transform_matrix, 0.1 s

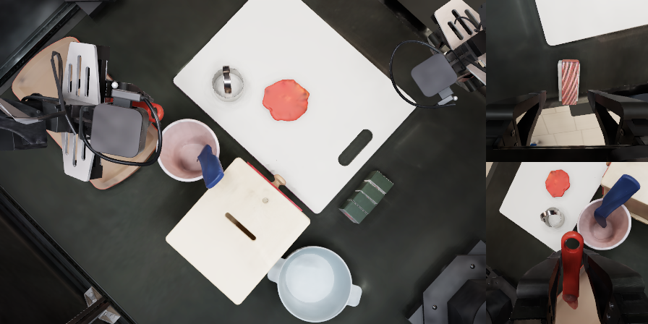R 139 -132 207, -51 26 -82, 77 56 -30, 22. L -262 134 67, -1 0 -100, -19 -98 0, 53. Camera 131 37 741, -6 -6 -100, -69 72 0
right matrix: -0.377 0.771 -0.513 0.139 0.786 0.559 0.264 -0.132 0.490 -0.304 -0.817 0.207; gripper: 0.022
left matrix: 0.981 -0.195 -0.005 -0.262 -0.195 -0.981 0.004 0.134 -0.006 -0.002 -1.000 0.067; gripper: 0.053

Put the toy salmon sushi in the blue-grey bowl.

right matrix: -0.248 0.896 -0.369 0.161 0.927 0.330 0.179 -0.169 0.282 -0.297 -0.912 0.153; gripper: 0.000
left matrix: 0.980 -0.201 -0.006 -0.261 -0.201 -0.980 0.006 0.134 -0.007 -0.005 -1.000 0.054
